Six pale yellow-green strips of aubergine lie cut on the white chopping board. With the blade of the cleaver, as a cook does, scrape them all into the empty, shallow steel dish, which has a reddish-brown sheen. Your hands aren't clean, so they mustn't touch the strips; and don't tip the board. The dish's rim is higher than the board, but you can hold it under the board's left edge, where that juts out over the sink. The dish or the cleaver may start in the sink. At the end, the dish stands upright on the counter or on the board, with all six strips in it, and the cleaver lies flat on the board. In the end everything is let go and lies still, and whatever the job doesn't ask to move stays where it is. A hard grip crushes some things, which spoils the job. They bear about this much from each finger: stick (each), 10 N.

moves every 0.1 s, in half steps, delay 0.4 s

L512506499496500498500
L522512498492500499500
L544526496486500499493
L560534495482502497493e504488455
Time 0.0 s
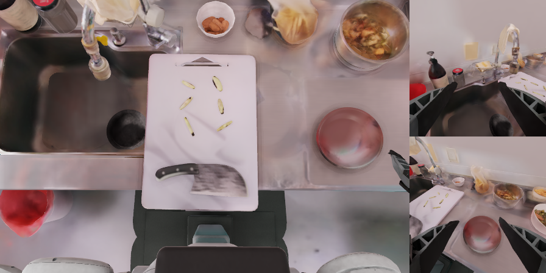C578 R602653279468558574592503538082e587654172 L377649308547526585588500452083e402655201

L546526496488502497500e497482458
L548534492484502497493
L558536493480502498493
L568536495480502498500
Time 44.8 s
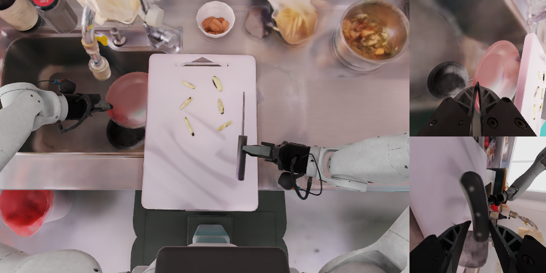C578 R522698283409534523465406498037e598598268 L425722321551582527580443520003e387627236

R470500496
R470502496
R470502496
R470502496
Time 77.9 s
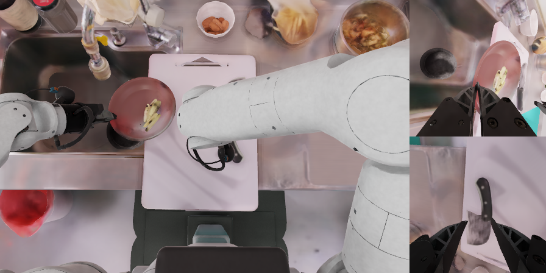C578 R517692294526595515405528489050e546565272 L436699307551582527580443520003e382608221

L543512481
L535512481
L529510484
L517506491
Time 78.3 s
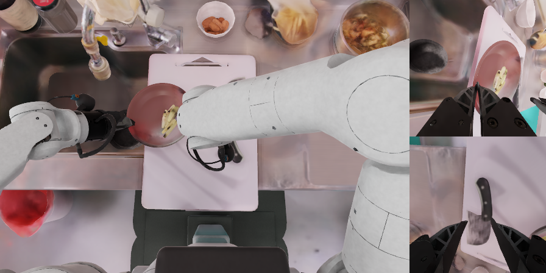C578 R517692294526595515405528489050e546565272 L450699302551582527580443520003e382609222

L509510491
L507514493
L509514491
L509512493
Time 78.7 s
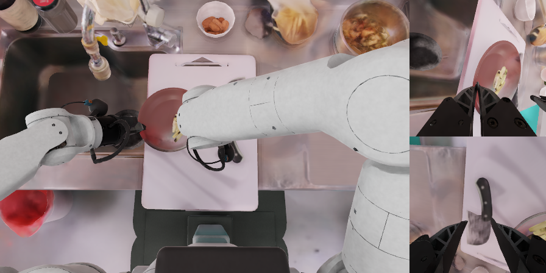C578 R517692294526595515405528489050e546565272 L456701299551582527580443520003e382609224

L509512493
L508508495
L506508496
L504510498
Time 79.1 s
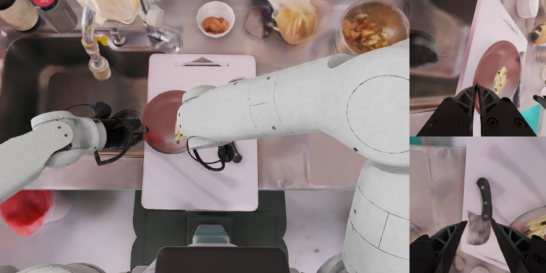C578 R517692294526595515405528489050e546565272 L458703298551582527580443520003e382610226

L500508496
L498504498e500508494
hold
L498506494
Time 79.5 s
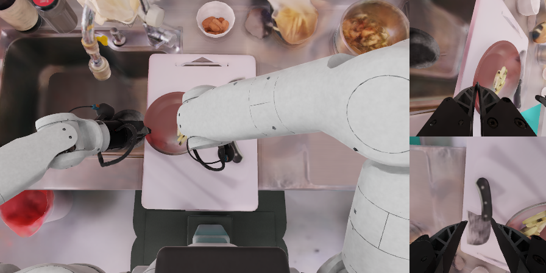C578 R517692294526595515405528489050e546565272 L459705298551582527580443520003e382610227

L496504496
hold
hold
hold
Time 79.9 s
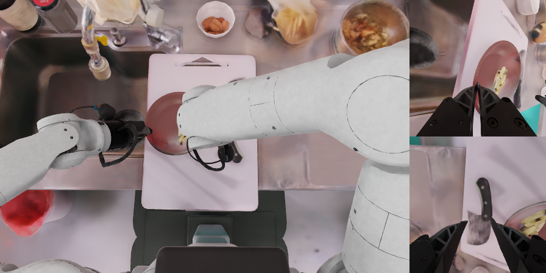C578 R517692294526595515405528489050e546565272 L460705298552581527580443520003e382611227

hold
hold
L500500500498500498530
L500500500498500498530
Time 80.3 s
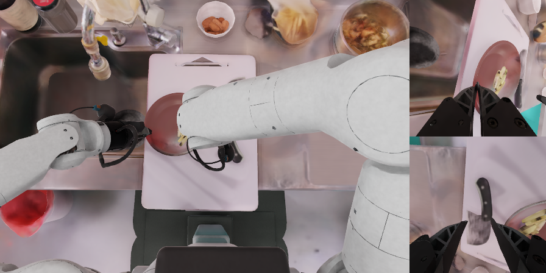C578 R517692294526595515405528489050e546565272 L459705297551582527580443520003e382611227

L500500500500500500521
hold
hold
hold
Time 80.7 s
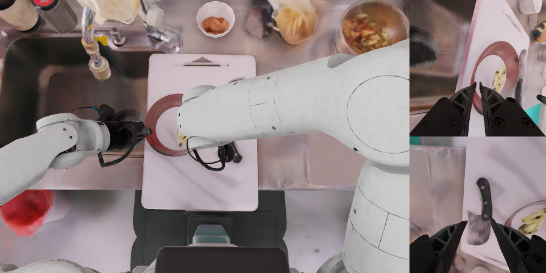C578 R517692294526595515405528489050e546565272 L459705297552582526580443520020e382611227

hold
L477464488
L454428476
L453402494
L466394505
L483432509
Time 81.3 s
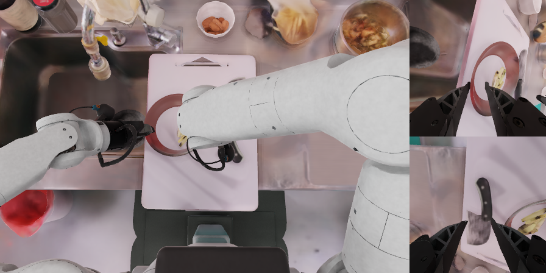C578 R517692294526595515405528489050e546565272 L459704296552582525580443520032e382611225

L493476509
hold
hold
hold
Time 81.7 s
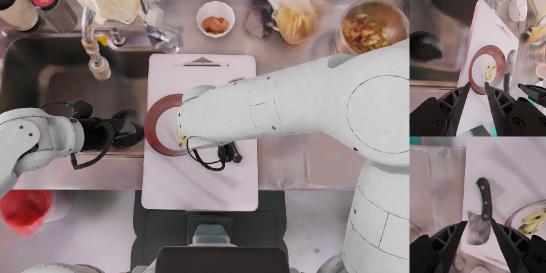C578 R517692294526595515405528489050e546565272 L452687294552582525580443521032e381606212

hold
hold
hold
hold
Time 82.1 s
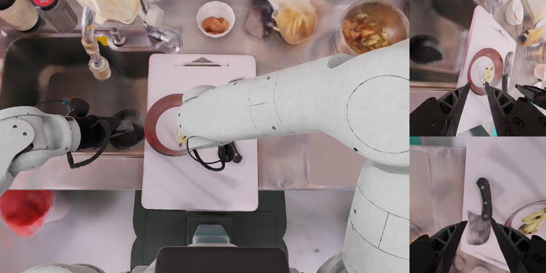C578 R517692294526595515405528489050e546565272 L451686294552582526580443520032e381606211

hold
hold
hold
hold
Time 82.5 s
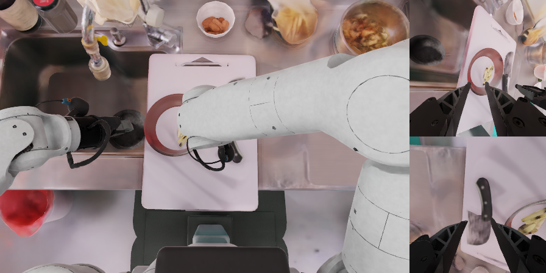C578 R517692294526595515405528489050e546565272 L451686294552582526580443520032e381606211

hold
hold
hold
hold
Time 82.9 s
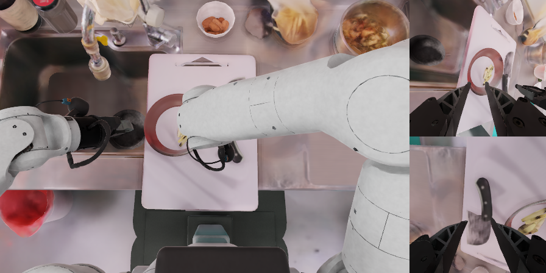C578 R517692294526595515405528489050e546565272 L451685294552582526580443520032e381606211

done
